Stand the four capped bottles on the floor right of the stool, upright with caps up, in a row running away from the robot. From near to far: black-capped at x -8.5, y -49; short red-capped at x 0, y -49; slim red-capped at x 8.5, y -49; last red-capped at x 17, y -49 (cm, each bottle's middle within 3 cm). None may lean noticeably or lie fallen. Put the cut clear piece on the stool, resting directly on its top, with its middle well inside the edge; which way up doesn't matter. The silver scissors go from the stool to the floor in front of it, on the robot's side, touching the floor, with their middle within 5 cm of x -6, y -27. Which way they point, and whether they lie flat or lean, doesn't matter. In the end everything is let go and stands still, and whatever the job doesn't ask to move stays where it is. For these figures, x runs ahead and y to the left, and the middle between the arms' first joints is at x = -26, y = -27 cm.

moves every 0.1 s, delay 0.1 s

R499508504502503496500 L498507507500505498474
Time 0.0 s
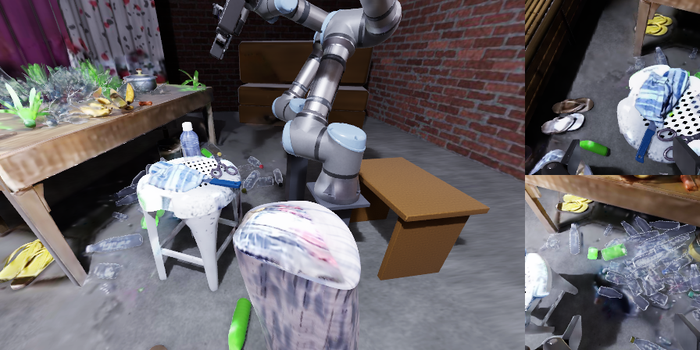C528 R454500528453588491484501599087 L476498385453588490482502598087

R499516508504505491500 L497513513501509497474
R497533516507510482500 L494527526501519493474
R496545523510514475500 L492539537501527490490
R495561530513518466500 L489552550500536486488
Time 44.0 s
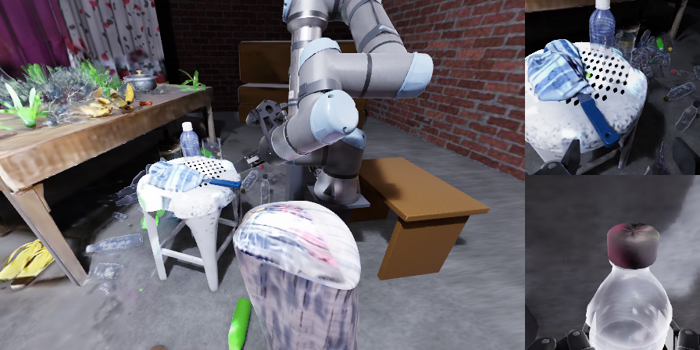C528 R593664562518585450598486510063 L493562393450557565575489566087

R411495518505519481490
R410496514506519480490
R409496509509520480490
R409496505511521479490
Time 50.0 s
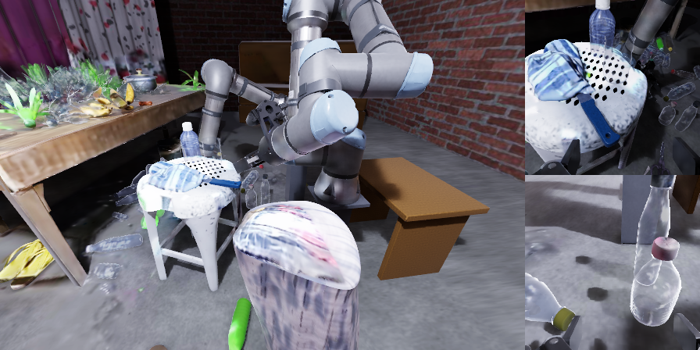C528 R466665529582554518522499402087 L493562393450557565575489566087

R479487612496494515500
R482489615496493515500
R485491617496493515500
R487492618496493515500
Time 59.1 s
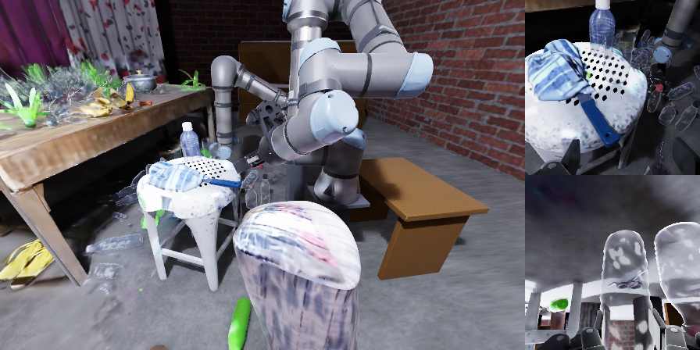C528 R467661513547551428584500554046 L493562393450557565575489566087

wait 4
R500504500
R500509500
R500513500
R500516500
R500515500
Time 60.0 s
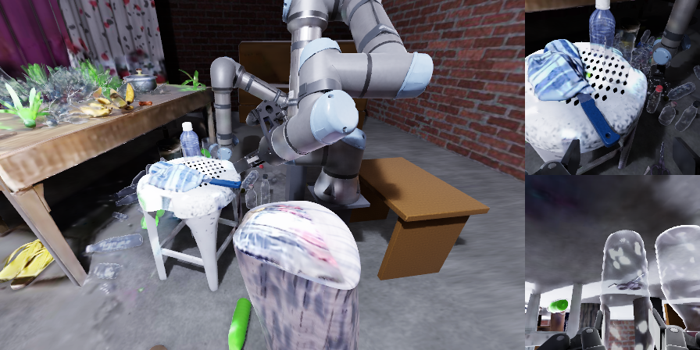C528 R467662512547551428584500554046 L493562393450557565575489566087

R500513500
R500510500
R500508500
R500506501501500500520
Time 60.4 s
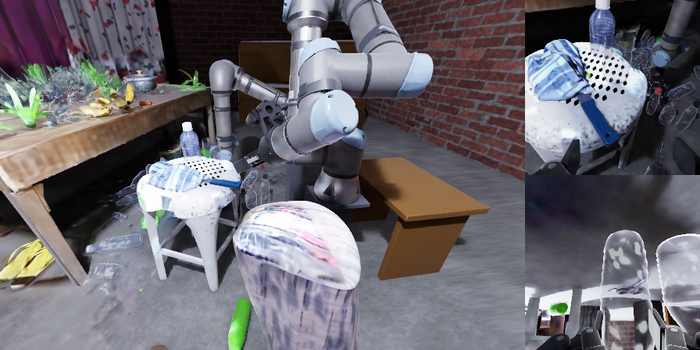C528 R467666512547551428584500554046 L493562393450557565575489566087

R499504501501500500520
R499502501501500500520
R499501501500500500520
R495495508500500500516
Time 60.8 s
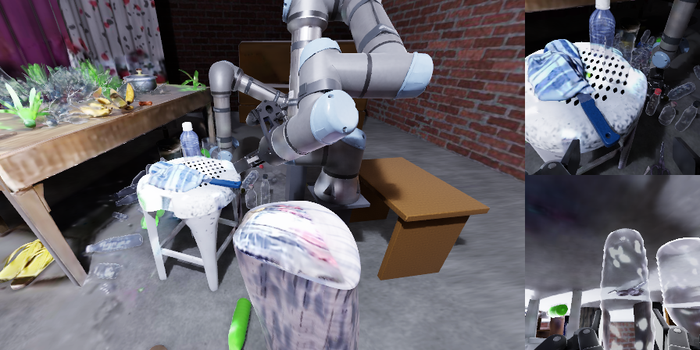C528 R467666512547551428584499554057 L493562393450557565575489566087

R490490515
R481479531500500501517
R472469544500500501517
R472466559504500503517
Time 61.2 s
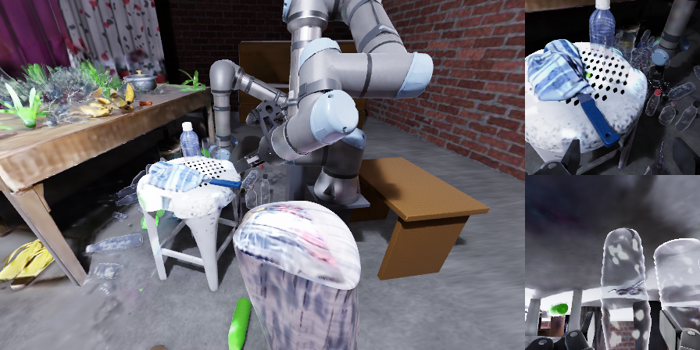C528 R465664516547551428584499554065 L493562393450557565575489566087

R475464569507500505517
R488470581514500510500
R500476591521500514500
R513483599527500518500
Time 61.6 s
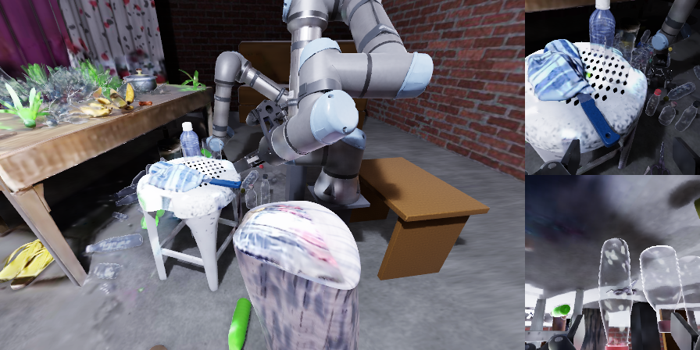C528 R459657531545557431584500554082 L493562393450557565575489566087

R523489605532500521500
R531494607535500523500
R536497608537500524500
R540500607538500525500
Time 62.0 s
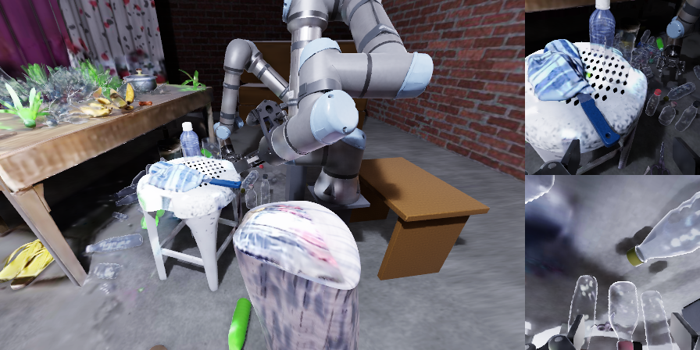C528 R464654555534578448584500555082 L493562393450557565575489566087

R542501606539500525500
R544502606540500526500
R545502605540500526500
R545503605540500526500
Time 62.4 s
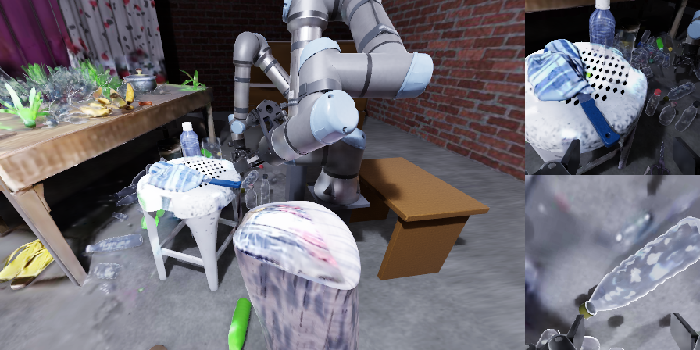C528 R473655581515596476583501555082 L493562393450557565575489566087

R546504605540500526500
R546506605539500525500
R545508605539500525500
R542512604537500524500
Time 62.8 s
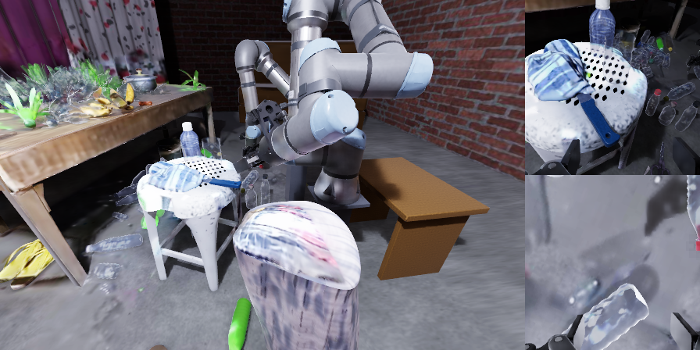C528 R483657606493599509583501556082 L493562393450557565575489566087

R540517603536500523500
R531524593531500520500
R523530584526500517500
R513534567519500512500
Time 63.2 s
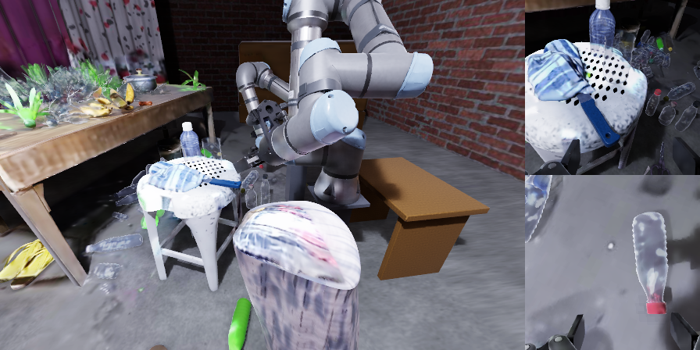C528 R492661631474589536583501556082 L493562393450557565575489566087

R504537553513500508500
R498535538508500504500
R494532528504500502500
R494523518
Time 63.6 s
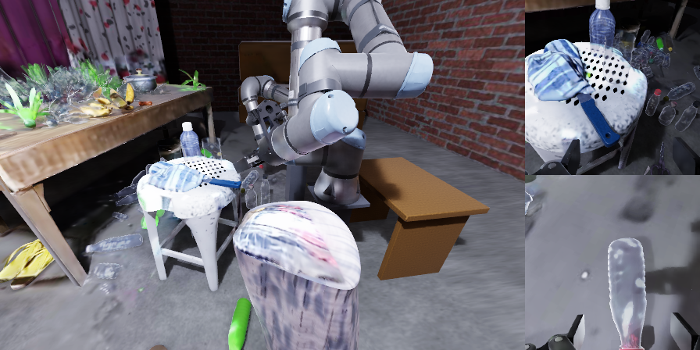C528 R493670645467582547583500556082 L493562393450557565575489566087

R496515511
R498508506
R499504503
R500502501
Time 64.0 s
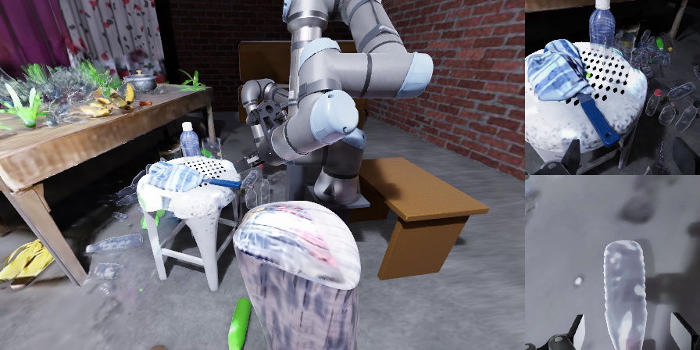C528 R492674648467581548583500556082 L493562393450557565575489566087

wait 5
R501503499
R502505497500501500500
R502508498500502500494
R501509499501502500494
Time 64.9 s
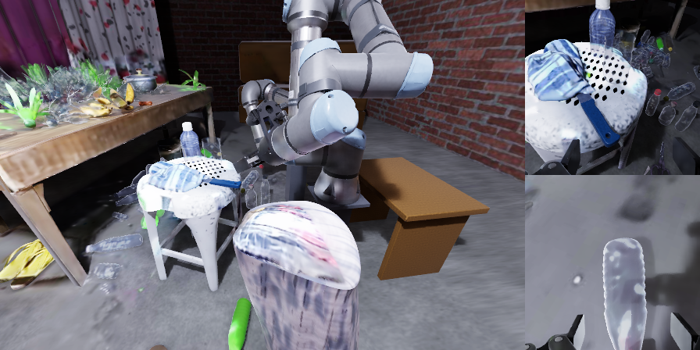C528 R493675648467581548583500556082 L493562393450557565575489566087

R500509500501502500494
R499509501
R498508502
R497508503
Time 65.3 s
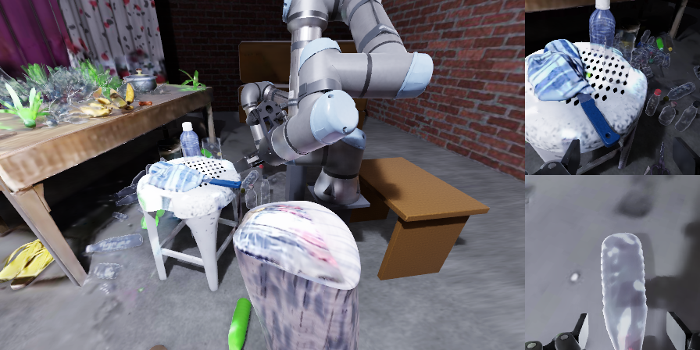C528 R493677648468581549584500555076 L493562393450557565575489566087

R497508504
R497508504
R497508505
R497508505
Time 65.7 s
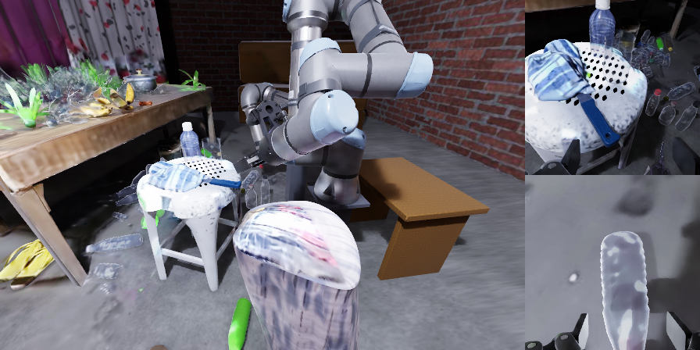C528 R492679649468581550584500555076 L493562393450557565575489566087

R497508505
R496508505
R496509506
R496509506
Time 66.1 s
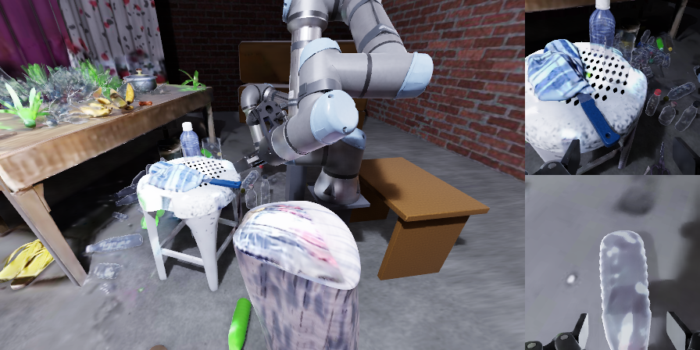C528 R491681650468581550584500555076 L493562393450557565575489566087

R496510506
R496510506
R496510506
R496510506
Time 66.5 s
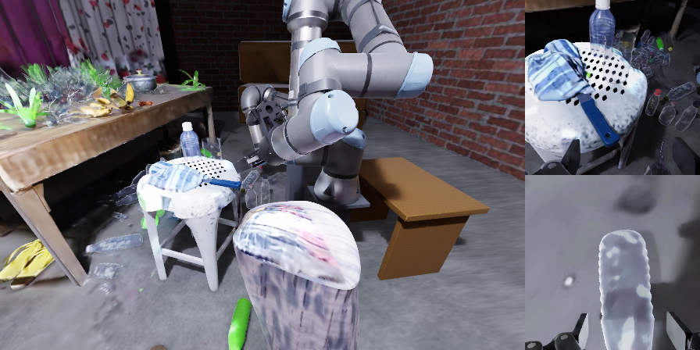C528 R490683651468581550584500555076 L493562393450557565575489566087

R496507505500500500485
R497505503500500500484
R498503502500500500460
R499501501500500500460
